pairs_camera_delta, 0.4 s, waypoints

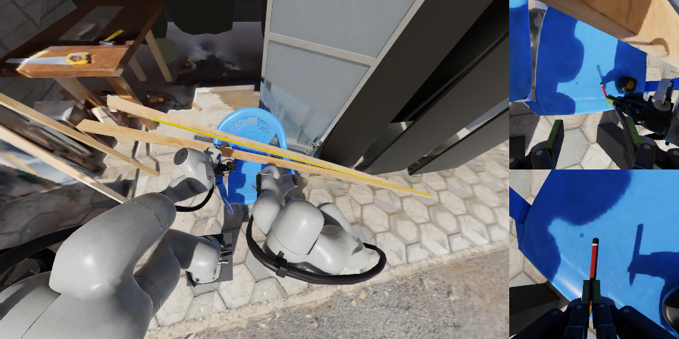R 17 146 1037, -61 26 75, 66 -36 66, 7. L -154 14 829, 33 18 93, 89 -38 -24, 68. Camera 1009, 5 -48 -88

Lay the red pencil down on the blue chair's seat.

R: position x=-13 y=+9 z=-30 rotation rx=-14.9 ry=-4.3 rz=+17.9 grip=-6 | L: position x=+36 y=+30 z=+42 rotation rx=-2.0 ry=+6.1 rz=-3.9 grip=-1
